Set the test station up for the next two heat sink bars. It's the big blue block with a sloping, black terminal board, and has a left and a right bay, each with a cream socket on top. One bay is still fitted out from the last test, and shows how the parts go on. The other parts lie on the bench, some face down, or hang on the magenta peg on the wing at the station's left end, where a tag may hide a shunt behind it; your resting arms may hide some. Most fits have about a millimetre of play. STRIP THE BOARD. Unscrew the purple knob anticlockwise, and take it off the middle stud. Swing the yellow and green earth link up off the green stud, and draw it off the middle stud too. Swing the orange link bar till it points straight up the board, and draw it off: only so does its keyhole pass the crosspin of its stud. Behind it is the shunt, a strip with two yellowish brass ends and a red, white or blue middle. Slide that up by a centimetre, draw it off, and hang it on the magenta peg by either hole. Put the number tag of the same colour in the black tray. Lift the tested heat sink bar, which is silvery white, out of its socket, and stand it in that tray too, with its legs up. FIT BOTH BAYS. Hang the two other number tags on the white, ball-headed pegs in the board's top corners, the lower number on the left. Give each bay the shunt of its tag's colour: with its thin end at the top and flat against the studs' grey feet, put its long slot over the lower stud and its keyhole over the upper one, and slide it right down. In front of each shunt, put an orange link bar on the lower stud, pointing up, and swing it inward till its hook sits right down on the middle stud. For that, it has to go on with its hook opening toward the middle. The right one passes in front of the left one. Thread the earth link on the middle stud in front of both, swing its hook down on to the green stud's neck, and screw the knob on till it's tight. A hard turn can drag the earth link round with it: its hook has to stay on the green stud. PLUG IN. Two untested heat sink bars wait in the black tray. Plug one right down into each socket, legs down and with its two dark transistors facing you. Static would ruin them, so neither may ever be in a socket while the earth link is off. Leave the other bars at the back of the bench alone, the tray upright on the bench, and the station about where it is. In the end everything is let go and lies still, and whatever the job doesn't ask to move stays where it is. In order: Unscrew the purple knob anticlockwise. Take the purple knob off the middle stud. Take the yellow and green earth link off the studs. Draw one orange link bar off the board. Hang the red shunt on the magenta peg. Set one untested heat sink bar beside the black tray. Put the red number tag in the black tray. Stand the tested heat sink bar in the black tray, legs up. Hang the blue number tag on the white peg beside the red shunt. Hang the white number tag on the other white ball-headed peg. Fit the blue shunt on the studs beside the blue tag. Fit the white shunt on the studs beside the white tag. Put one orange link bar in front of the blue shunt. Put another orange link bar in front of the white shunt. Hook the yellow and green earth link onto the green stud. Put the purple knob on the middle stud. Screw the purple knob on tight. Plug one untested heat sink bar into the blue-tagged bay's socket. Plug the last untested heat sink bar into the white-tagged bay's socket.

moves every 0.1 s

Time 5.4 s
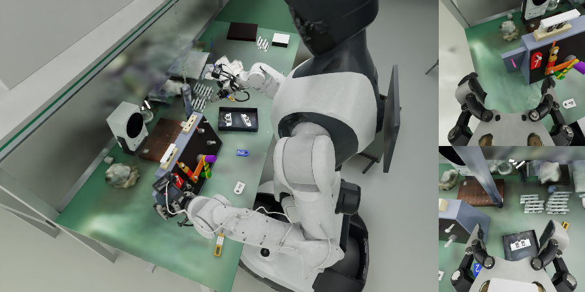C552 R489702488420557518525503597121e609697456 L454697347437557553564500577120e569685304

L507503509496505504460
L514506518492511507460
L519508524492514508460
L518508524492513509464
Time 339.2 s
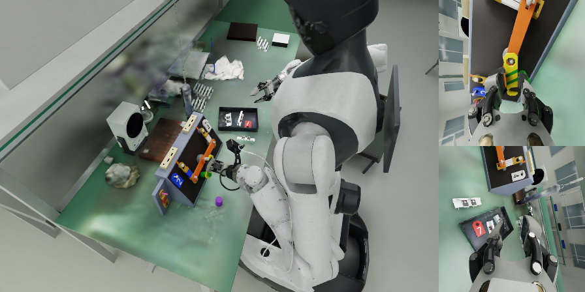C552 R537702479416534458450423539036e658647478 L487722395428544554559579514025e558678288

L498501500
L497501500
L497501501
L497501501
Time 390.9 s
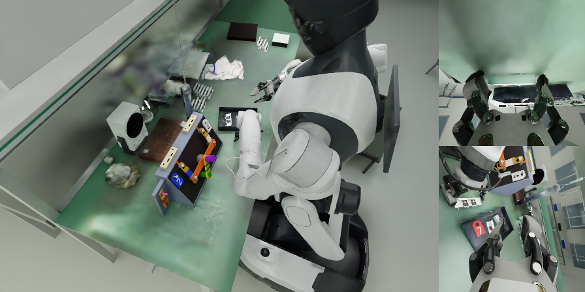C552 R537702479416534458450423539036e658647478 L532752452504595531401499515101e527687354

hold
hold
hold
L501500500500500500460
L501500500500500500460
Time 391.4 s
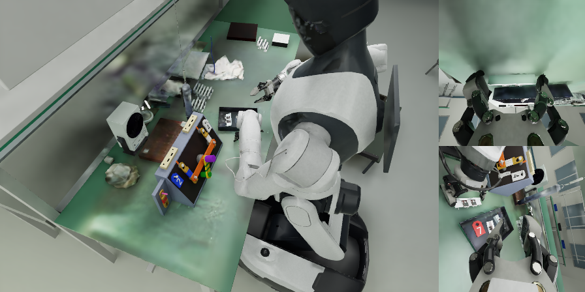C552 R537702479416534458450423539036e658647478 L532752452504595531401499515100e527687354

L501500500500500500460
L501500500500500500460
L501500500500500500460
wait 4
L500497500
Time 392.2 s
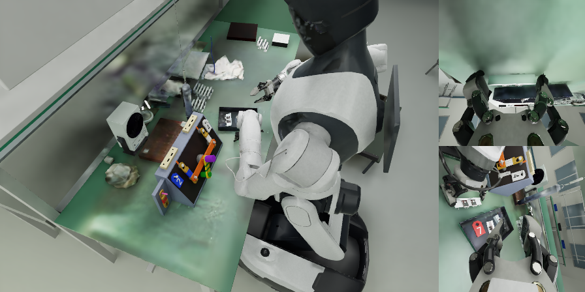C552 R537702479416534458450423539036e658647478 L533752452504595530401499515100e527687353

L500494500
L499487501
L498481501
L494479503503506505490
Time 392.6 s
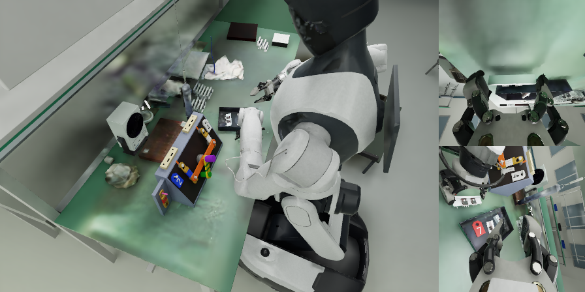C552 R537702479416534458450423539036e658647478 L534747452504595530401498517100e526687353

L491479504505512511490
L486474504505514513490e477492497
L484468505504514513490e474489499
L477460507505513514490
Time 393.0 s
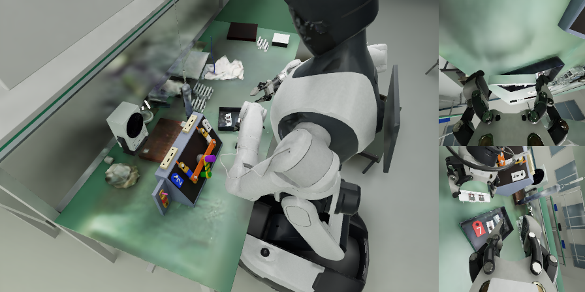C552 R537702479416534458450423539036e658647478 L529737453494593536408481535100e519684353

L475456508505513514490
L471451507504513514490
L470448508504513514490
L469451505505512515490
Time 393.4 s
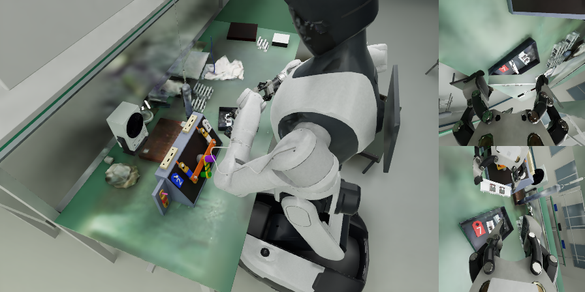C552 R537702479416534458450423539036e658647478 L519718456484589543423462550100e509678353

L469457501505512515490
L470464496504512515490e465474490
L469467493503512515490e464471486
L468469490502512517490
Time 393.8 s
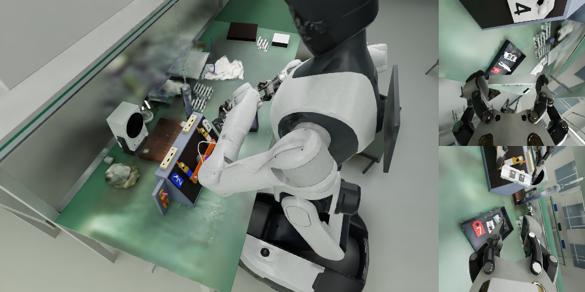C552 R537702479416534458450423539036e658647478 L508704454475583551443445561100e497669348

L469471488502511516490
L470473486502511516490
L468474484502511517490e476472473
L469477483501510516490e477470472
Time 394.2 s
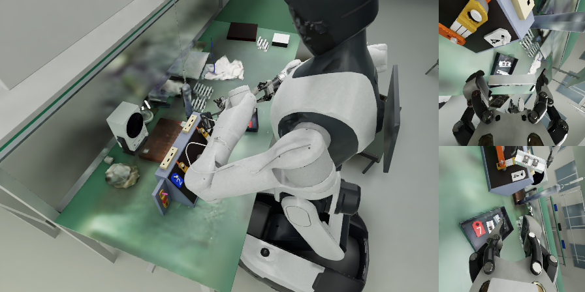C552 R537702479416534458450423539036e658647478 L496695448466575557467434567100e489660339

L468479482500509517490
L479485488501505511490
L480487486500505511490
L476485483499507514490e488472475
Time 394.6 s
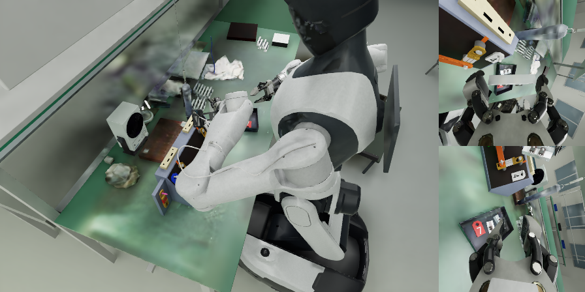C552 R537702479416534458450423539036e658647478 L489690443460569561484430569100e485654331

L478488485499504511490e489472480
L478487484499504512490
L475487481499506515490
L478490483499504511490
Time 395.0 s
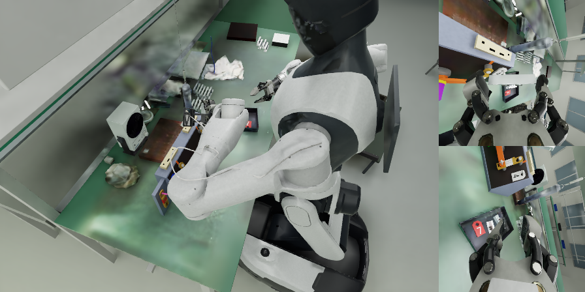C552 R537702479416534458450423539036e658647478 L478685435452561563504430571100e481643321

L480492482497503511490e497476482
L476490479496504515490e498473479
L478491482497502512490
L480494480496501511490
